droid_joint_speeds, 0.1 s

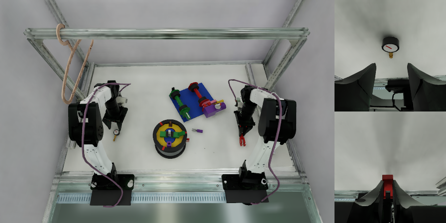R joints -7 108 67 -61 0 -4, 239 -338 35, -21 3 -98, -5 -100 -2, 15. L joints 0 107 75 -64 -3 11, 282 319 61, -11 5 -99, -21 -98 -3, 51. Camera -167 16 969, 51 3 -86, -1 -100 -4

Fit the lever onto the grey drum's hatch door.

[0.41, -0.89, -0.21, 0.41, -0.47, 0.00, 1.00, 0.00, 0.00, 0.00, 0.00, 0.00, 0.00, 0.42]
